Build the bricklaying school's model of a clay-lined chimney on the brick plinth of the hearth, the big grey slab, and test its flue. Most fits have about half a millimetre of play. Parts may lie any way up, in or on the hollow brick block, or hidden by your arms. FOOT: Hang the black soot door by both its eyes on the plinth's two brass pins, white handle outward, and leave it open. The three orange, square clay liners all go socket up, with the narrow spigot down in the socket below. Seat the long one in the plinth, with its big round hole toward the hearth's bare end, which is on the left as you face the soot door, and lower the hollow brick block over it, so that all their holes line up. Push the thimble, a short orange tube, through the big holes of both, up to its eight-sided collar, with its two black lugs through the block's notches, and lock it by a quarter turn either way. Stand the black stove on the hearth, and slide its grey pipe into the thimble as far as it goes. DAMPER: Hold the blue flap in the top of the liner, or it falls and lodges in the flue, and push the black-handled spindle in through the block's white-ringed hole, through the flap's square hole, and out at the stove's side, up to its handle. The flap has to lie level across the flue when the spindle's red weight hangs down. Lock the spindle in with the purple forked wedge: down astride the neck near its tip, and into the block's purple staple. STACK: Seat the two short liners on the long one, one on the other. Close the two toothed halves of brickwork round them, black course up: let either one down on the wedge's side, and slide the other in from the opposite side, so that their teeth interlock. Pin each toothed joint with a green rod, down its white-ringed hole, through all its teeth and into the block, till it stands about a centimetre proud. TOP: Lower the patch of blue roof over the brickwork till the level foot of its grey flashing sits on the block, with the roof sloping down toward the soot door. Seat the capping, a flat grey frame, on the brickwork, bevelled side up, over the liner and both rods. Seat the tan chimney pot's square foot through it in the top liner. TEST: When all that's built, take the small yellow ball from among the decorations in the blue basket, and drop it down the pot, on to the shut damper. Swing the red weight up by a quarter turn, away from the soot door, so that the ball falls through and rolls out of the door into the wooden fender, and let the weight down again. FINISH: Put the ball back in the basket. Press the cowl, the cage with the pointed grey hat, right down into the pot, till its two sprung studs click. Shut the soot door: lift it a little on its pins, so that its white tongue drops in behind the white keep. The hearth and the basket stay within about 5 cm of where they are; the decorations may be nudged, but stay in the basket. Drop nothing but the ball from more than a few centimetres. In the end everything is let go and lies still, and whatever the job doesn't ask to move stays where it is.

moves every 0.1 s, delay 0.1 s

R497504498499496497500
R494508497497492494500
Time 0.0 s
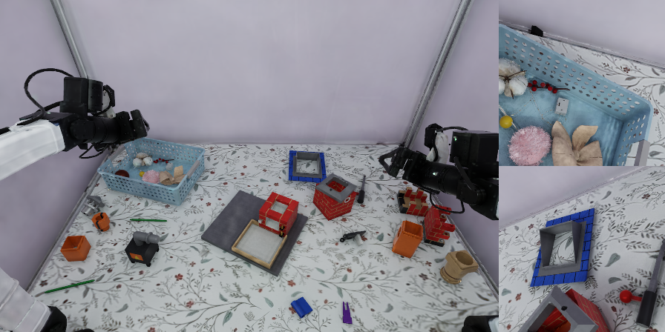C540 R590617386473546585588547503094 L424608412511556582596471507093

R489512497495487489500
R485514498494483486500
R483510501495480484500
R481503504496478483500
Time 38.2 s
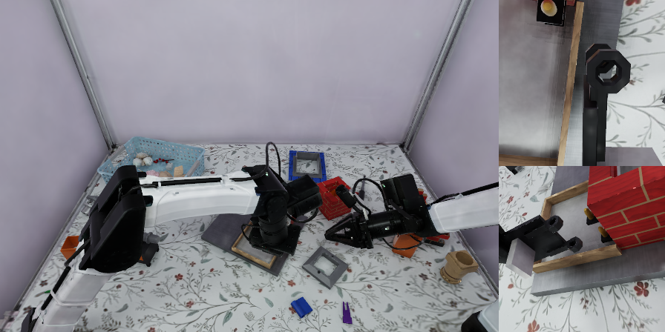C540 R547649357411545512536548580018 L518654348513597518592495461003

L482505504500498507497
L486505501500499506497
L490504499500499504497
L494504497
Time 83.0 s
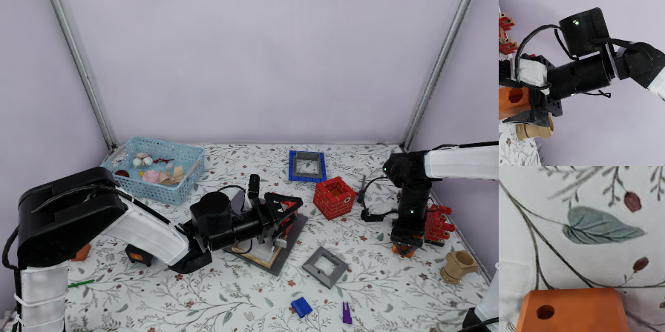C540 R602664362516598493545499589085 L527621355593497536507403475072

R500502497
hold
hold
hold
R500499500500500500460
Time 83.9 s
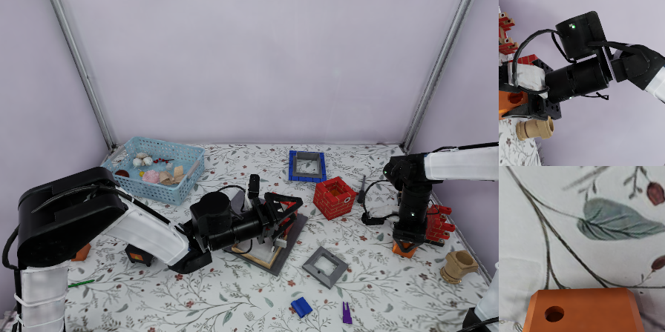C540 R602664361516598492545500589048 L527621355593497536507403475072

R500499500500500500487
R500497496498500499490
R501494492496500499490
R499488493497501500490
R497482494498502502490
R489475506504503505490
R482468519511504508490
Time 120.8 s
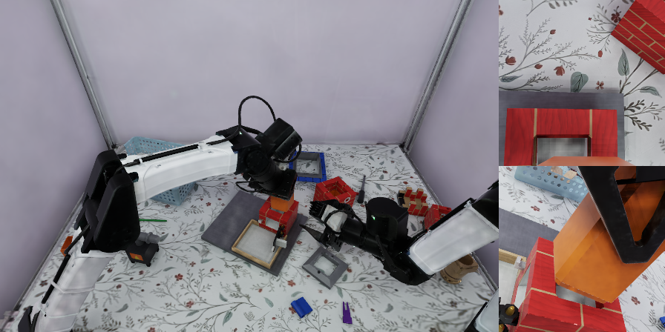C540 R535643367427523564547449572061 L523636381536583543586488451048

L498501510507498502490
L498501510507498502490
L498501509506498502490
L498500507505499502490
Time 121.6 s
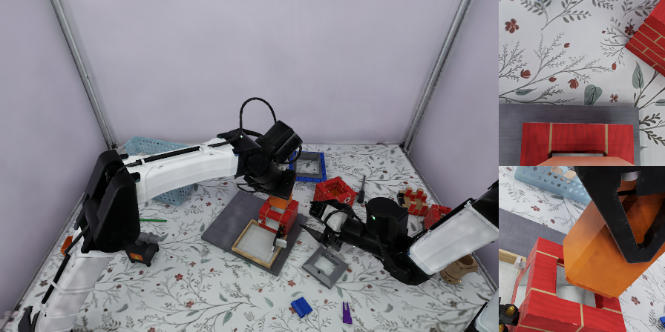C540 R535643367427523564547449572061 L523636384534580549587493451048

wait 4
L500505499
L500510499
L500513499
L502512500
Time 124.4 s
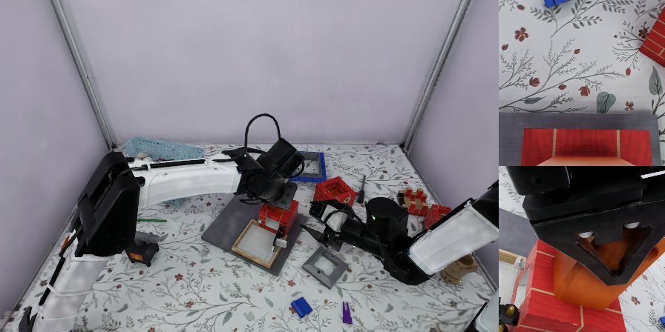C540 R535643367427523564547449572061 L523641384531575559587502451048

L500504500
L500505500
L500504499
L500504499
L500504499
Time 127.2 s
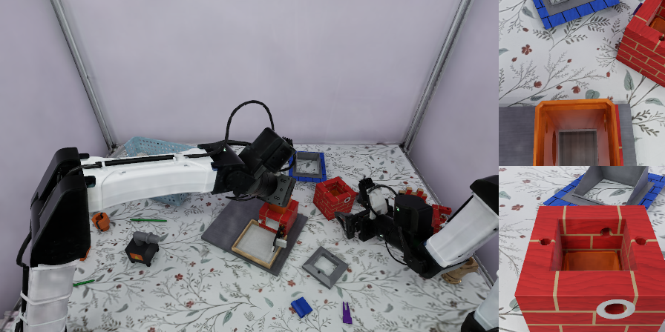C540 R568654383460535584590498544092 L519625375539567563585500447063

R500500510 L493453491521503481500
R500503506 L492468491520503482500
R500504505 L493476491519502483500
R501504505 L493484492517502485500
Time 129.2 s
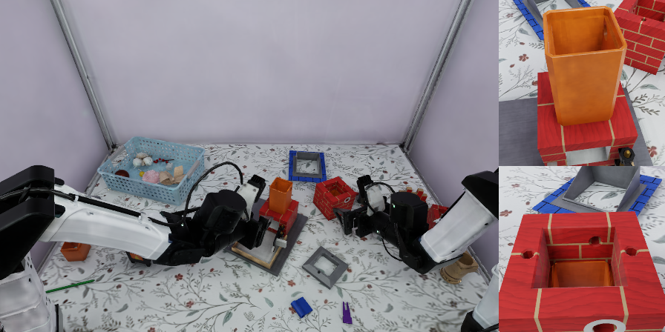C540 R568654386462535586591499541092 L508637364555542572579501439063

L500478502503499496500
L500479502503499496500
L500480502503499497500
L501486502502499498500
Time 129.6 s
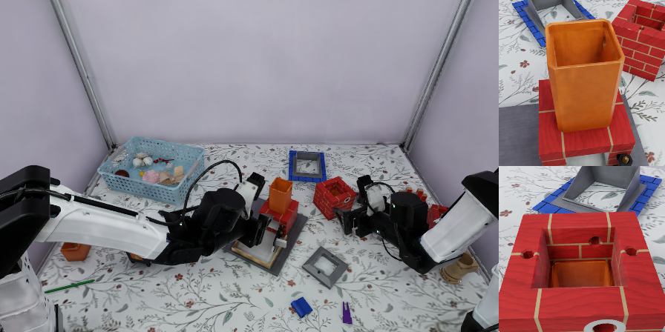C540 R568654386462535586591499541092 L508634364556539573579501439063

L501493502
L502497501
L502498501
L503498501
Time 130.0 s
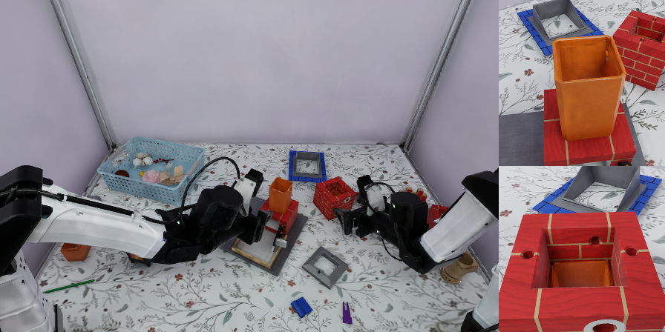C540 R568654386462535586591499541092 L507632364555538574580501440063

L502499500
hold
L500504500
L499504500
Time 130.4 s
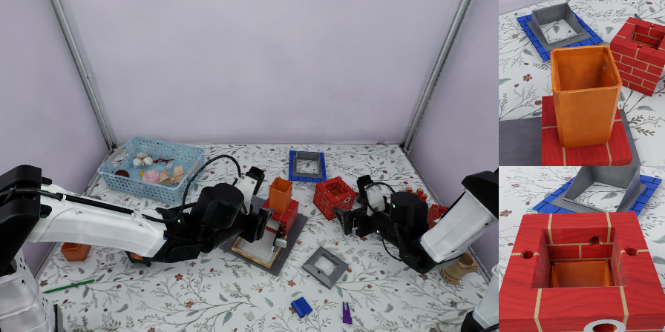C540 R568654386462535586591499541092 L508630364556537574580500440063

L500503500
L500502500
hold
hold
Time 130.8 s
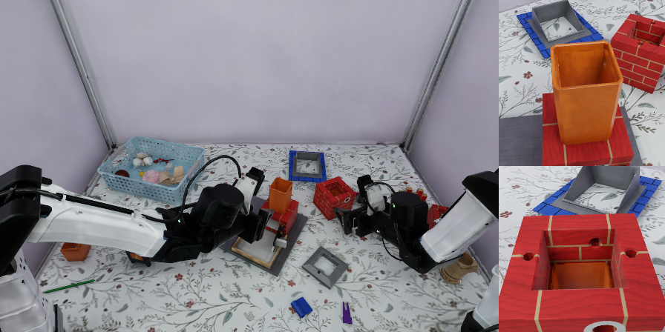C540 R568654386462534586591499541092 L508631364556537574580500440063

hold
R499501502501499500500
R497500504
R496502505
R495504506
R497508503
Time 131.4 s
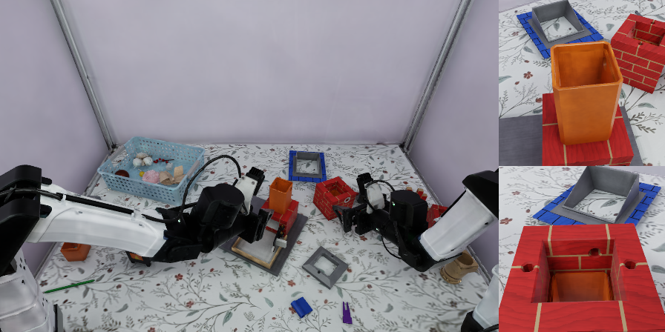C540 R568652387462533586591498541092 L508631364556537574580500440063

R498509502
R499507500
R499505500
R499505500
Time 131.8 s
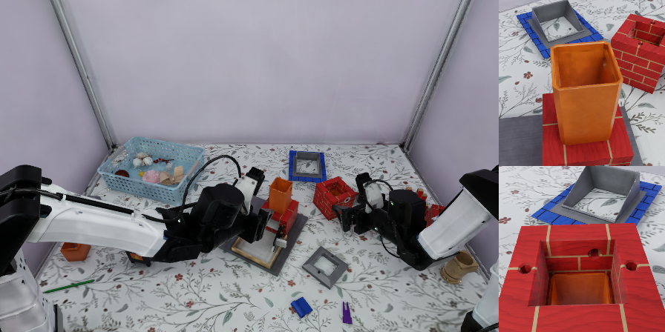C540 R567653388462534586591499541092 L508631364556537574580500440063

R499505500
R499505500
R499503500
hold
hold
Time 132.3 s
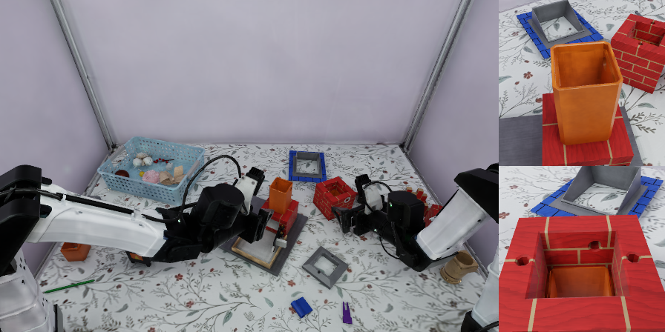C540 R567655388462534586591499541092 L508631364556537574580500440063

hold
hold
hold
hold
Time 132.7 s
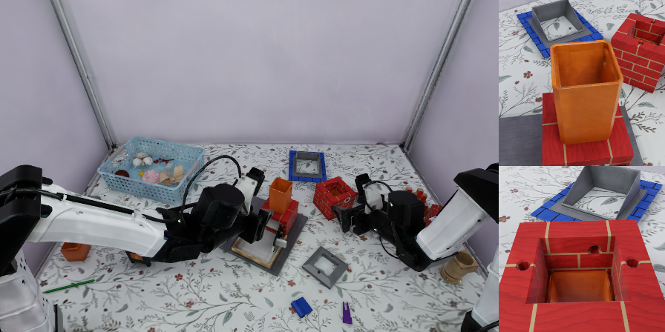C540 R567654388462533586591499541092 L508631364555538574580501440063

hold
R499501500
R499501501
R497502503
R496503505
R495503506
R496503507
R496503509
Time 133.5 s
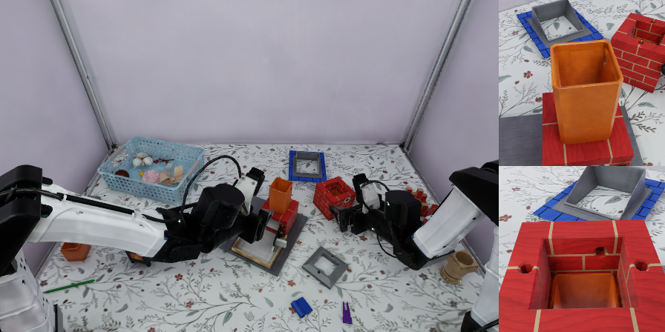C540 R566655389461534586591499542092 L508631364555538574580501440063

R496504512
R495505514
R494505516
R494504516
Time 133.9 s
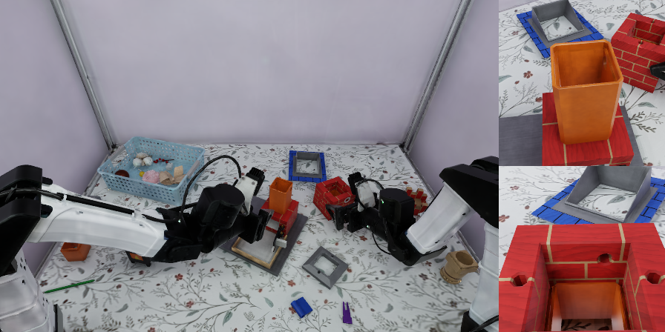C540 R564657393461534585591499542092 L508631364555538574580501440063

R494503515500501501500
R496502512
R498502510
R498504508
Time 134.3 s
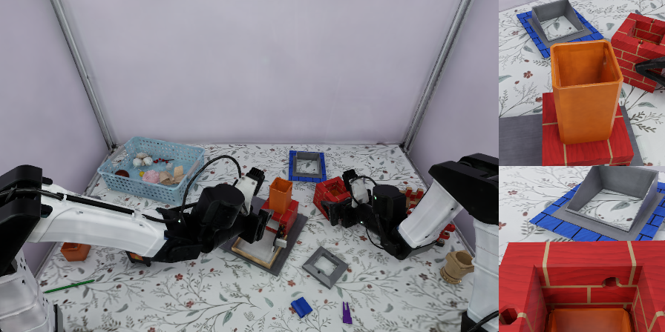C540 R562658397460533585590499543092 L508631364555538574580501440063

R498505508
R498505508
R499504508
R499504507
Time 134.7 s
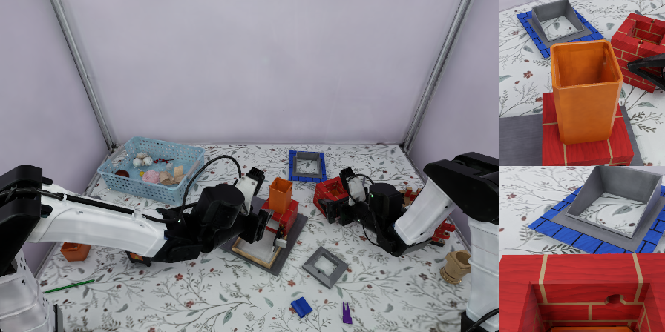C540 R561659400460533585590499543092 L508631364555538574580501440063

R500505504
R501505502
R502505500
R502504500
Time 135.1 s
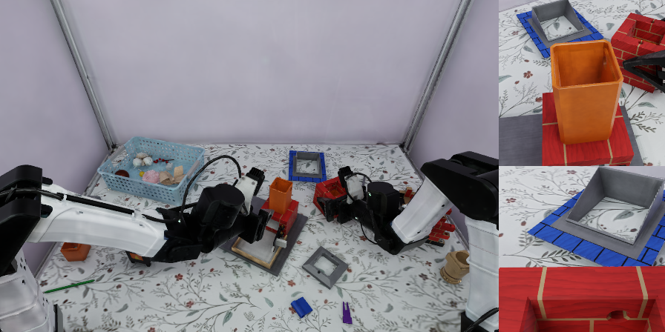C540 R560659401459532586590498543092 L508631364555538574580501440063

R503505500
R503505500
R503504500
R502504500
R501503500
hold
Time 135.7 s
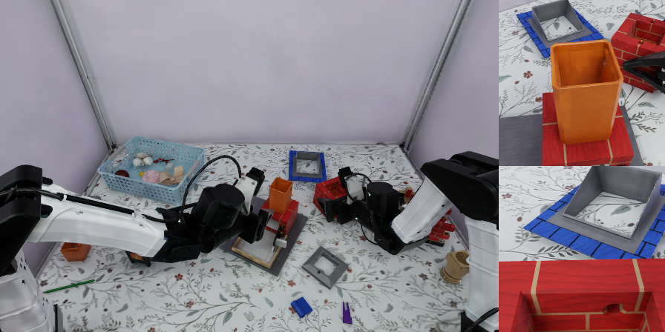C540 R561659401461534586591499542092 L508631364555538574580501440063

hold
hold
hold
R500499500501499500476
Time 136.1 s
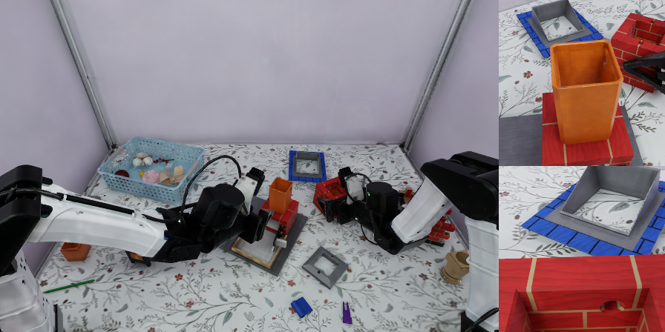C540 R561660401461534586591499541092 L508631364555538574580501440063

R500499500501499500476
R500499500501499500484
R499499500501499500487
R499499500501499500487
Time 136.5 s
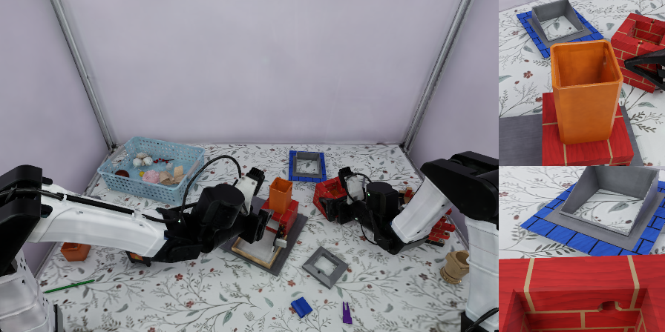C540 R561660401461534586591499541082 L508631364555538574580501440063

R500499500501499500487
R500500499499499499490
R501501498498499499490
R501498497497499498490
R501495496496499498490
R500488496496499498490
R501482495496499498490
R501475496497499499490
R501467499
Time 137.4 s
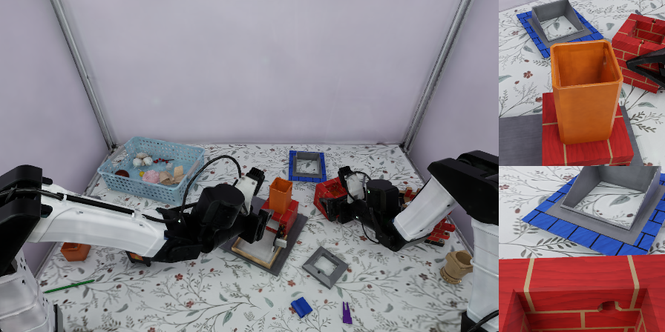C540 R561659400462539584591500542082 L508631364555538574580501440063

R499458502503500501490
R498449506507500502490
R497446509510500503490
R497446510512500503490
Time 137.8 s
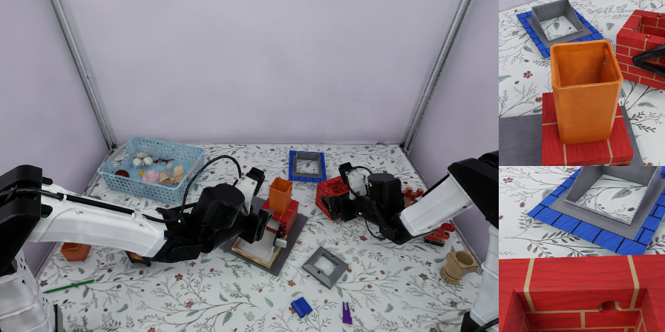C540 R561655398462544582591500542082 L508631364556538574580501440063

R498456509511500503490
R498463508510500503490
R499467507509500502490
R498468507509500502490
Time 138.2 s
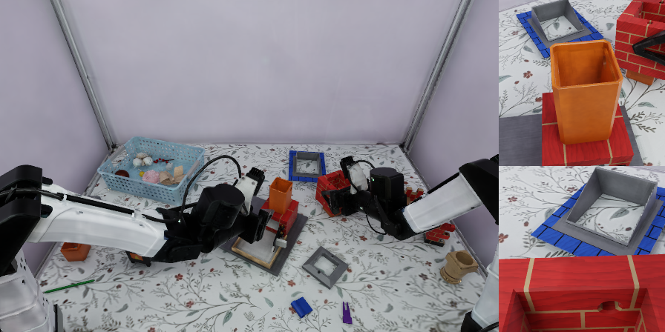C540 R561651399462541583591500542082 L508631364556538574580501440063

R498468507509500502490
R498467508509500503490
R498468508509500503490
R499476506507500502490
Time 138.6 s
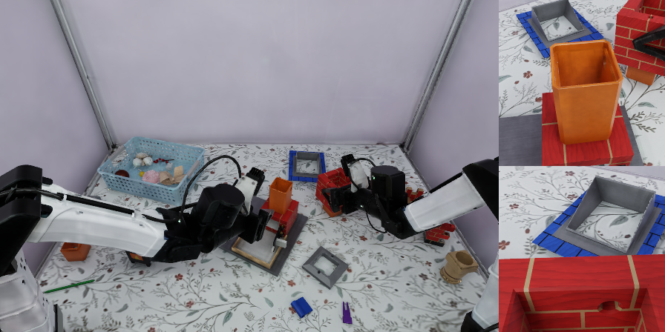C540 R561648400461539584591500542082 L508631364556538574580501440063

R499488503504500501490
R500498500
hold
hold
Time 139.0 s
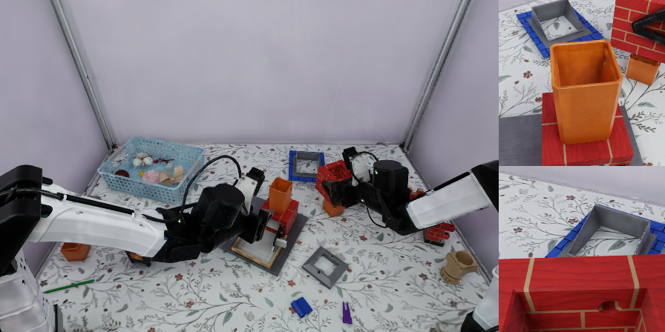C540 R560643401461535585591499542082 L508631364556538574580501440063

hold
R500502500
R500504499
R500505499
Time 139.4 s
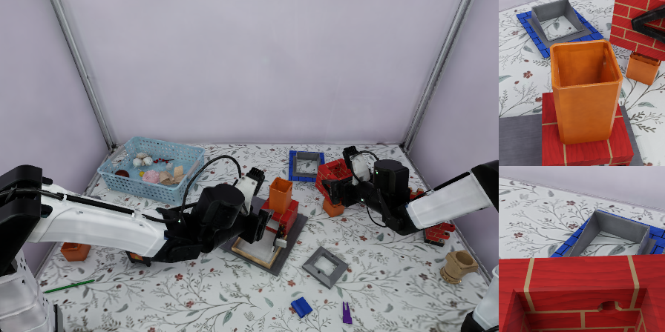C540 R560642401460533586591499542082 L508631364556538574580501440063

R501505499
R501505499
R501505499
R497503496498498499490
R494500494498496500490
R489487491499494500490
R485473489501492501490
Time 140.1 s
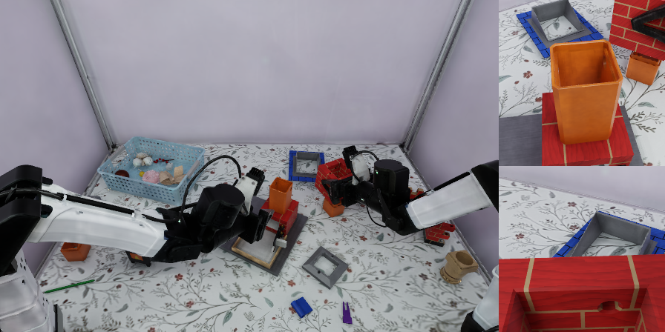C540 R560642401460533585590499543082 L508631364556538574580501440063

R479454486504489503490
R473438484507487504490
R468434481508484505490
R466436478507483505490
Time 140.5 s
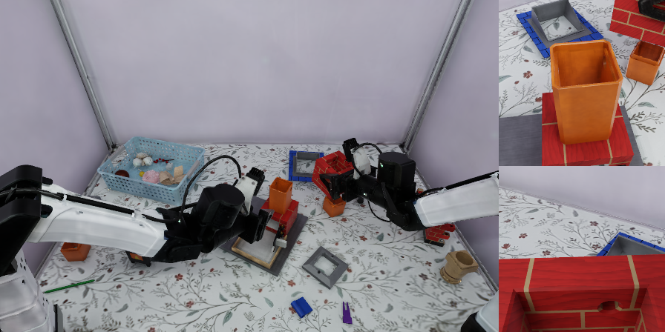C540 R555630398451527583586499551082 L508631364556538574580501440063

R464447473504481503490
R461455469501479502490
R459466470499478501490
R458473471497478500490
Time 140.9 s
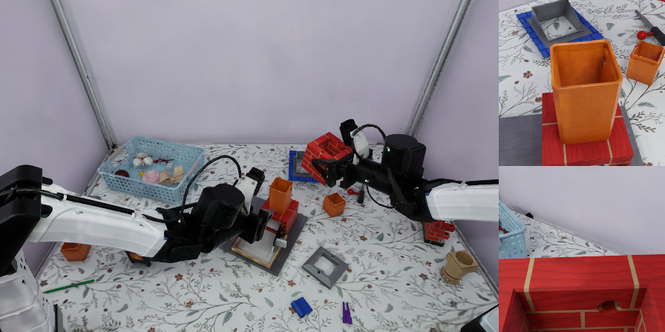C540 R545613391436518575576499565082 L508631364556538574580501440063

R466482477497482499490
R465491480495482498490
R462496483493482498490
R459502489492483497490
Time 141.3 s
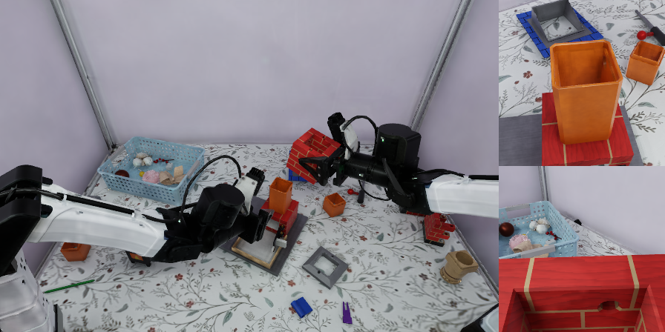C540 R534607385424518562563499577082 L508631364556538574580501440063

R460510494492485497490
R471517496492489496490
R479520498492492496490
R484517500494494497490
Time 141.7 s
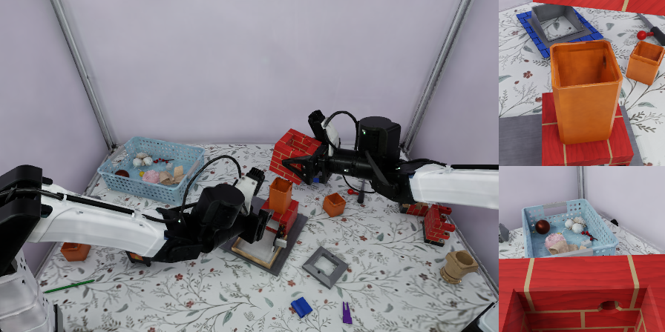C540 R524608384417521551553502585082 L508631364556538574580501440063

R485511501496495498490
R488511500497496498490
R491509498497497498490
R493508498498497499490
